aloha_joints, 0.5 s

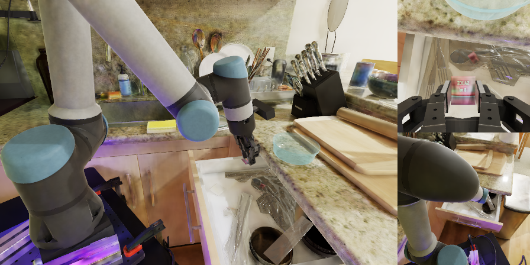R joints -221 -80 133 -160 -86 -13, 463 -196 165, 27 -14 -95, -46 -89 0, 28. Camera -7 -453 513, 62 63 -46, 71 -70 0
[-3.850, -1.402, 2.318, -2.792, -1.497, -0.222, 0.33]

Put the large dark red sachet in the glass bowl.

[-3.829, -1.331, 1.887, -2.435, -1.528, -0.151, 0.00]
